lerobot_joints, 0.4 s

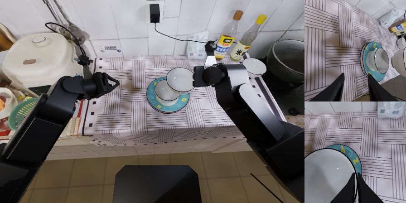R joints -19 23 34 -110 -28 -33 70, 559 -139 162, 61 22 -76, 16 -98 -15, 4. L joints 8 -32 -20 113 69 31 -52, 525 175 159, 56 -53 -63, -5 -79 61, 38. Torso joints 20. Base. Camera 219 27 572, 49 0 -87, 0 -100 -1
{"right_j1.pos": -18.8, "right_j2.pos": 23.0, "right_j3.pos": 33.5, "right_j4.pos": -110.4, "right_j5.pos": -28.2, "right_j6.pos": -32.7, "right_j7.pos": 70.3, "right_grip.pos": 4, "left_j1.pos": 8.4, "left_j2.pos": -32.4, "left_j3.pos": -19.7, "left_j4.pos": 113.4, "left_j5.pos": 69.4, "left_j6.pos": 30.7, "left_j7.pos": -51.7, "left_grip.pos": 38, "t1.pos": 20.0, "forward.pos": 0.0, "left.pos": 0.0, "turn_left.pos": 0.0}

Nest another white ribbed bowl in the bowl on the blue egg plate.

{"right_j1.pos": -19.9, "right_j2.pos": 19.1, "right_j3.pos": 36.2, "right_j4.pos": -106.6, "right_j5.pos": -26.0, "right_j6.pos": -33.6, "right_j7.pos": 68.0, "right_grip.pos": 0, "left_j1.pos": 8.4, "left_j2.pos": -32.4, "left_j3.pos": -19.7, "left_j4.pos": 113.4, "left_j5.pos": 69.4, "left_j6.pos": 30.7, "left_j7.pos": -51.7, "left_grip.pos": 40, "t1.pos": 20.0, "forward.pos": 0.0, "left.pos": 0.0, "turn_left.pos": 0.0}
